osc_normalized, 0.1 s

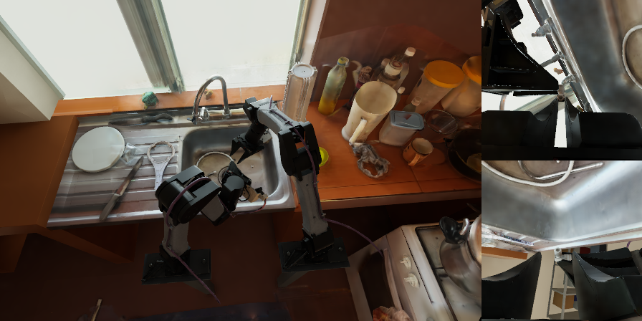R 372 6 228, -17 41 -90, -80 -59 -12, 41. L 339 23 225, 90 -30 -33, -18 43 -88, 9. Camera -162 12 1085, 52 -2 -86, -8 -100 -2

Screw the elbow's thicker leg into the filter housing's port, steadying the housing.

[0.000, 0.000, 0.000, 0.000, 0.000, 0.000, 0.04, 0.000, 0.000, -0.010, 0.006, 0.006, 0.000, 1.00]
